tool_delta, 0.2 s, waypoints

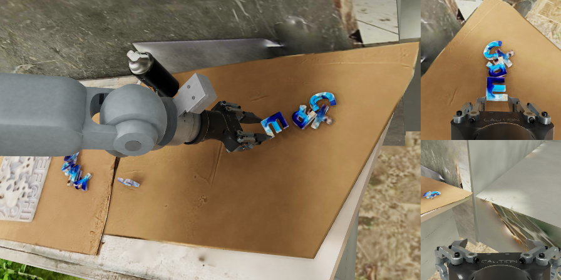R 372 481 46, -26 58 77, 95 -1 32, 101. L -202 652 333, 38 89 26, 35 12 -93, 38. Camera 704, -40 82 42, 90 44 0

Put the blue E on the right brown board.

L469483487494502509489
